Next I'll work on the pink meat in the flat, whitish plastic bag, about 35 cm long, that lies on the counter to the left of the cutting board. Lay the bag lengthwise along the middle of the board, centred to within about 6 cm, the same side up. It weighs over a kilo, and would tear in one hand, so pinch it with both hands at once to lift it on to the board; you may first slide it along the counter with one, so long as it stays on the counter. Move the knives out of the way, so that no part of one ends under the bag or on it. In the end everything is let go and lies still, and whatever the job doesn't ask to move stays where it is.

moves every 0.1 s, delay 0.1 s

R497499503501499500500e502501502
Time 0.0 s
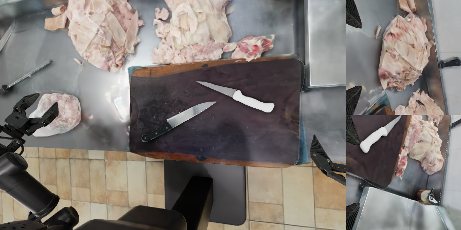C607 R557642245468559574592501539094e526619133 L336642268529559575593500464095e358627153

R489496513502497501500e506502507
R477492526504493502500e513504514
R465487538505489502500e519505522
R454484545506486502500e524505529
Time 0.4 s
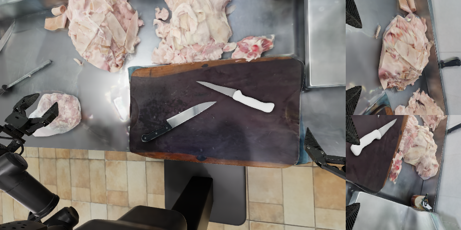C607 R550640252462556574589502545094e530620137 L336642268529559575593500464095e358627153

R443480548507483501500e527504534
R435478546507481501500e530501539
R428478542506480500500e532497544
R425481534504479499500e533492547
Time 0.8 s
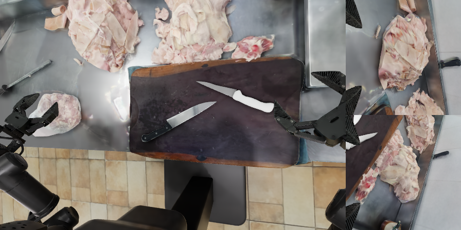C607 R527633271444548567576498565094e541621150 L336642268529559575593500464095e358627153

R423486523503479497500e534487548
R429494513501480494500e533481548
R436504502498480492500e533475548
R449513495496482489500e531469545
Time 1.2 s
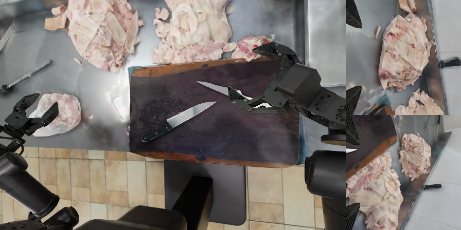C607 R496629280429550549554494584094e555615168 L336642268529559575593500464095e358627153

R464523489495485487500e529464540
R480529485494488485500e527460534
R498536482493492483500e524458528
R514538482493495483500e521456521
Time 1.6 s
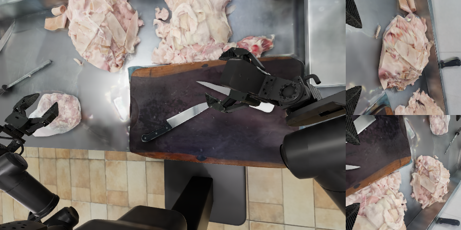C607 R483640275431566530536495593094e567601183 L336642268529559575593500464095e358627153

R528538482492498483500e519456515
R539535483493500483500e516458511
R545530484494502483500e513461506
R547526485494504485500e510465503
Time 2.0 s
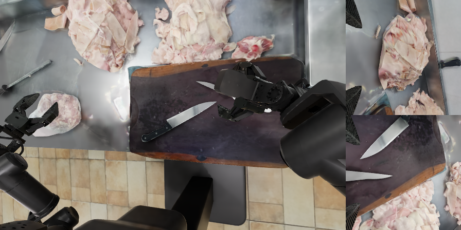C607 R493655266448583520533499594094e574585188 L336642268529559575593500464095e358627153

R544520488495504488500e508469500
R540515490496504490500e506475498
R531509493498503492500e504482498
R519504496499502495500e502489498
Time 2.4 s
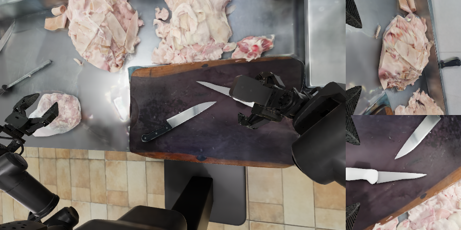C607 R509663260462591515538500593094e577574188 L336642268529559575593500464095e358627153

R508501499e501496500
R502500500
hold
hold
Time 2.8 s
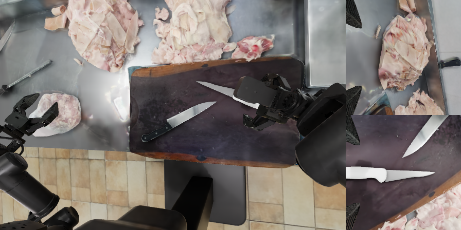C607 R512664260465592515539500592094e577571188 L336642268529559575593500464095e358627153

hold
R501505500500500500485
R500509500500500500485
R498512499500500500465
R497512498499500500471
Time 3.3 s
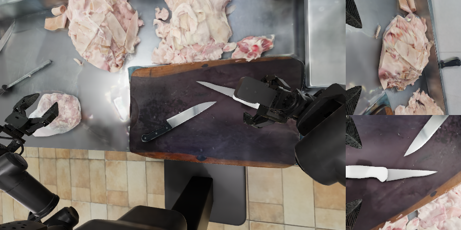C607 R512666260465593515539499592082e577572188 L336642268529559575593500464095e358627153

R497511498499500500481
R497510499500500500493
R498509499
R498508498
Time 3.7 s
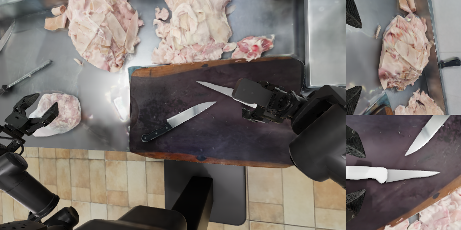C607 R512670260466593515539499592058e576576188 L336642268529559575593500464095e358627153

R498507499
R498507500499501500494
R498507500499501501494
R498505500500500501495
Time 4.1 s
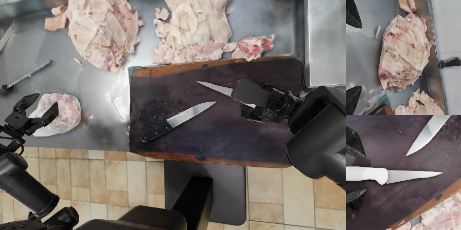C607 R511672259466593515540500592056e576578189 L336642268529559575593500464095e358627153

R500505500
R499505499
R499505499
R499505500
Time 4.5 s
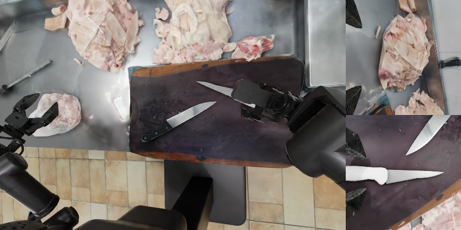C607 R511674260466593515540500592053e576578189 L336642268529559575593500464095e358627153

R499505500
R498505499
R498505499
R498505499
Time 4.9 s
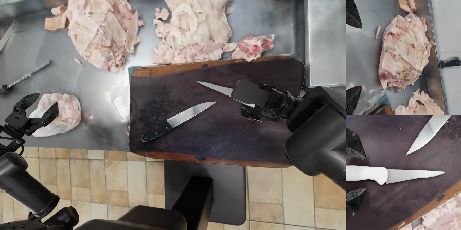C607 R511675260466593515540500592053e575580189 L336642268529559575593500464095e358627153

R498505500
R499505500
R499503499500500500460
R499501499500500500460
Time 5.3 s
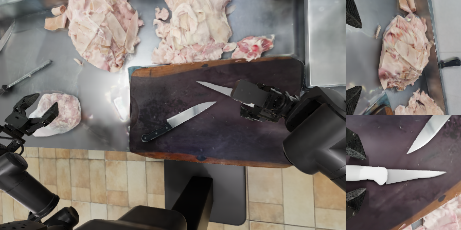C607 R511677260466593515540500592048e575581189 L336642268529559575593500464095e358627153

R499501499500500500460
R499501499499500500471
R499501499499500500471
R499501499500500500471
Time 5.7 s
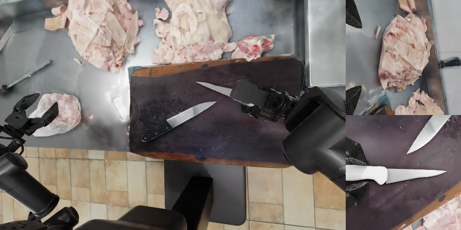C607 R511677260466593515540500592030e575581189 L336642268529559575593500464095e358627153

hold
hold
R501495498
R501489498
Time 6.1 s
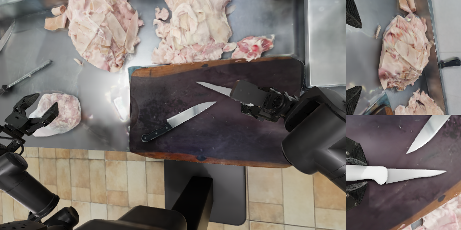C607 R510677260466593515540500592030e575581189 L336642268529559575593500464095e358627153

R502484502
R502482504501501500490
R502485505
R506488502502506499490
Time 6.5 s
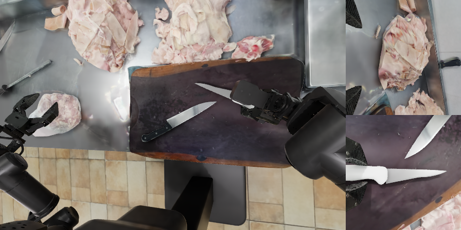C607 R510672258465593514540501592030e576577188 L336642268529559575593500464095e358627153

R509490498501511500490
R512491495500510499490
R514494495501511499490
R513497494501513499490
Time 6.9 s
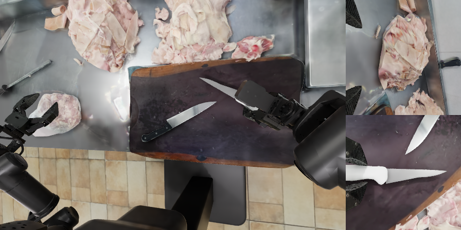C607 R513669257467592520553501585030e577571187 L336642268529559575593500464095e358627153

R513500494500510498490
R511499494500510499490
R512498494500513500490
R513499493500510499490
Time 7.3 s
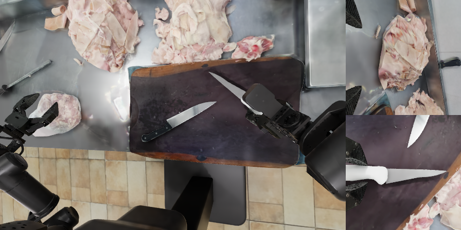C607 R517668254472592525568501574030e579563185 L336642268529559575593500464095e358627153

R512499493500510499490
R512499492500513499490
R512500493500510499490
R511500493500510499490
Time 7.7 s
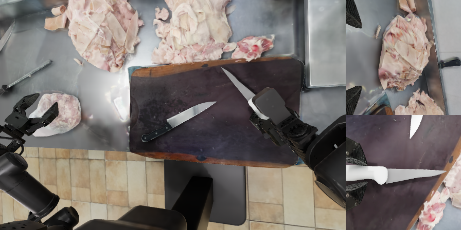C607 R521668251477593530579500561030e579555184 L336642268529559575593500464095e358627153

R512499493500512499490
R510499493500509500490
R511499493500510499490
R513499492500513499490
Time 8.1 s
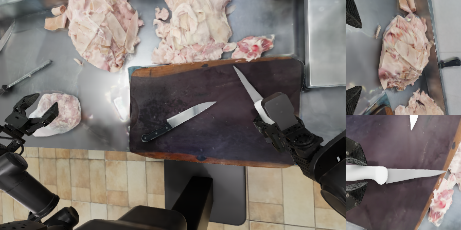C607 R525669248482593533588500548030e578549182 L336642268529559575593500464095e358627153

R509499494500510500490
R510498494500510499490
R511497495501513500490
R509498494501510500490
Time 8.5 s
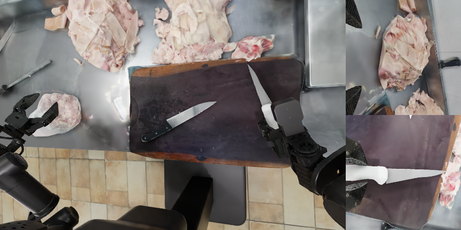C607 R529669245488593535595501531030e577545181 L336642268529559575593500464095e358627153

R510499494500510499490
R510498495500511500490
R509498495500510500490
R508500496501509499490
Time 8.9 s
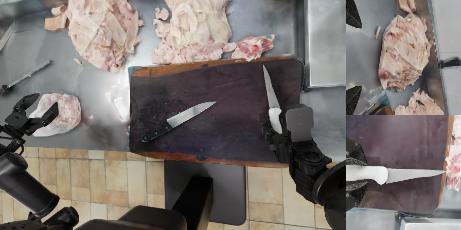C607 R533669241494593536599501515030e577542180 L336642268529559575593500464095e358627153

R506503498501507500490
R505504497500506500490
R505504498500506500490
R503504497500506500490
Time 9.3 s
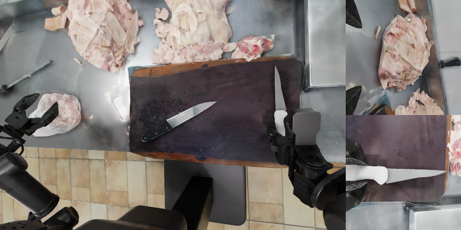C607 R536670240498593537600500505030e577542179 L336642268529559575593500464095e358627153

R502502498500504500490
R499503500
R499504502
R499504502
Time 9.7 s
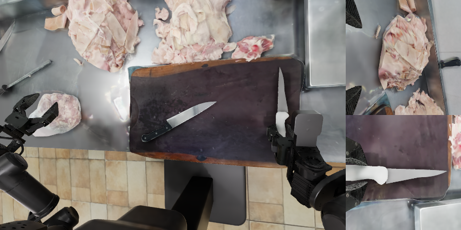C607 R537672239500593536600500500030e577543179 L336642268529559575593500464095e358627153

R500504502
R500503502
R500503501
R500503502
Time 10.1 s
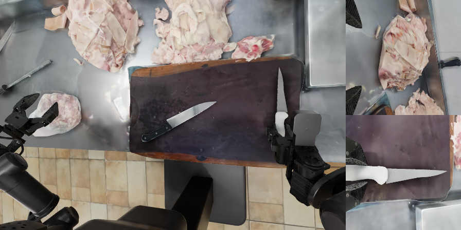C607 R537673239500593536600500500030e578545180 L336642268529559575593500464095e358627153

R500503502
R499503502
R499503501
R500503501
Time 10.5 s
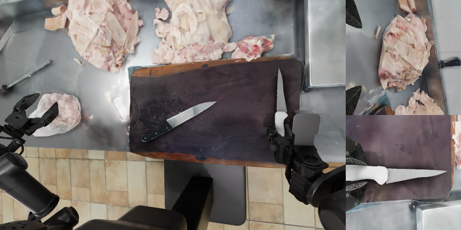C607 R537675239500593537600500500030e578546180 L336642268529559575593500464095e358627153

R500503502
R500503502
R499503502
R500502502
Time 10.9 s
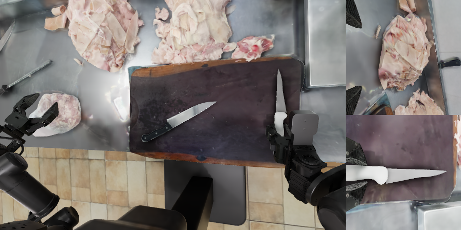C607 R537677239500593536600500500030e578548180 L336642268529559575593500464095e358627153

R500500502
R500499502
R499499502
R500499502
R500499502
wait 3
R500499501501500500523
R500499501501500500523
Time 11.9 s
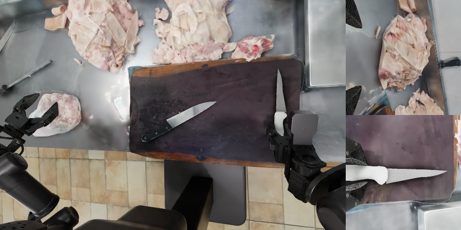C607 R537677239500593537600500500030e578548180 L336642268529559575593500464095e358627153

R499499499500500500520
R499499499499500500509
R500493499
R501486502
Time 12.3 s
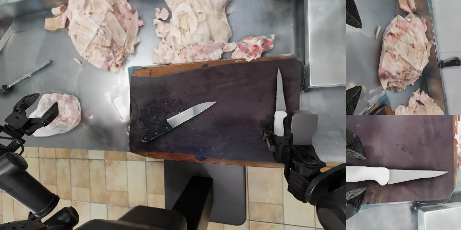C607 R537676239500593536600500500050e578548180 L336642268529559575593500464095e358627153

R501484502
R501484501
R500489501
R500489502
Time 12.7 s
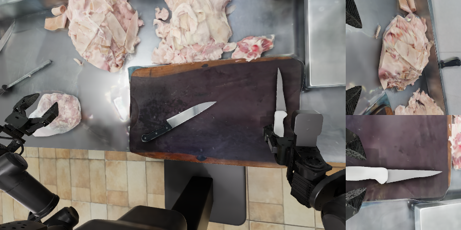C607 R537671239500593536600500500051e577542179 L336642268529559575593500464095e358627153

R500487501
R501484501
R501484501
R501484502
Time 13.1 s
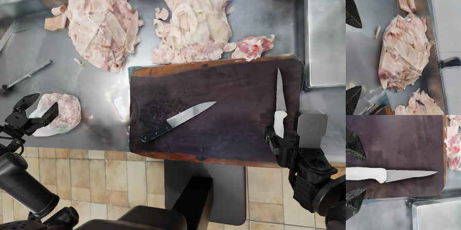C607 R537666239500593536600500500051e576537178 L336642268529559575593500464095e358627153

R500484502
R500484501
R501490501
R501496502
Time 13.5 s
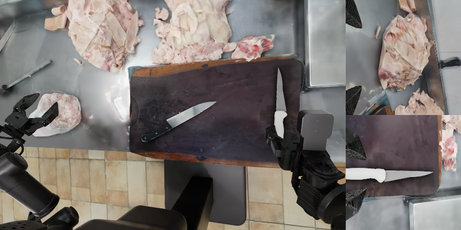C607 R537660239500593536600500500051e574531177 L336642268529559575593500464095e358627153

hold
hold
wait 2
L498501499499501501500e498498498
L492505495498503504500e491494494
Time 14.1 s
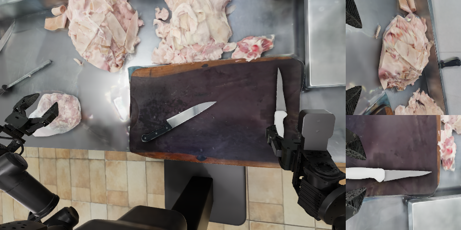C607 R537659239500593537600500500051e573531176 L336642268529559575593500464095e357627152

L483511489495505508500e483487488
L475516482492508511500e475479484
L470517478491511514500e468471482
L467519475489514515500e464464483
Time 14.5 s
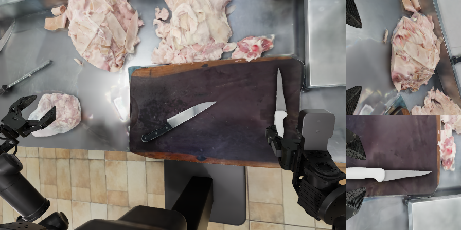C607 R537659239500593537600500500051e573531176 L329646264528567568588509454095e350620149

L465519473487516516500e461458487
L466516473486519516500e460452492
L468513474485521515500e461449499
L471511476485522515500e464448506
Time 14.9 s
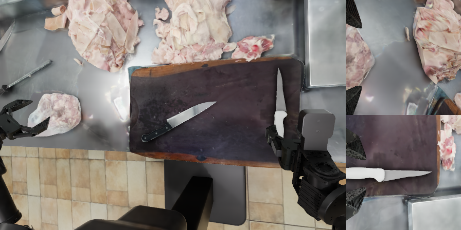C607 R537659239500593537600500500051e573531176 L316652255526583549569519431095e334603146

L476509479485523513500e468450513
L481508482485524511500e472454520
L485507486486523509500e477459525
L491506489487521507500e482465527
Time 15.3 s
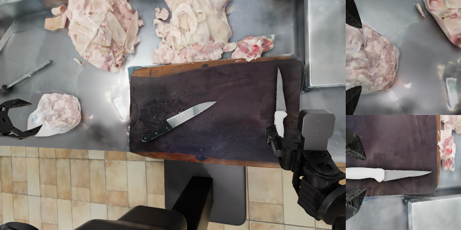C607 R537659239500593537600500500051e573531176 L307655248522595523537514408095e322584152

L495506492489518506500e487472527
L498505494491515504500e491479524
L499505495493512502500e494486520
L499503497495507501500e497492513
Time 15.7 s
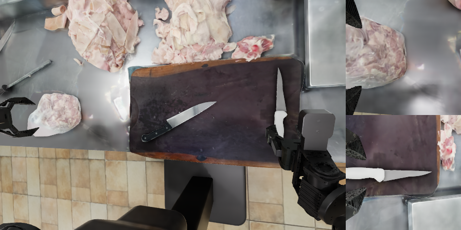C607 R537659239500593537600500500051e573531176 L306657246518598505512503401095e317573162

L499501499498502501500e499497506
hold
hold
hold
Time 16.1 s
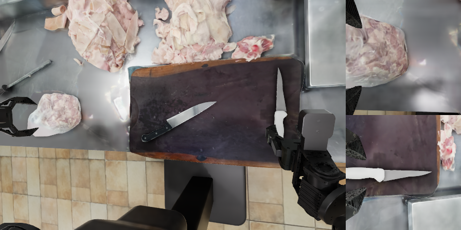C607 R537659239500593537600500500051e573531176 L305657245517599502508500400095e316572164

hold
L501506500500500499487
L502512500500500498487
L503518498499501497468
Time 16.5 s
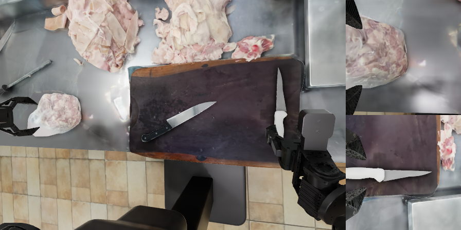C607 R537659239500593537600500500051e573531176 L306659246518598502508501400090e316571165

L504522498499501497474
L503525498499501497462
L503527498499501496473
L501526497499500498480
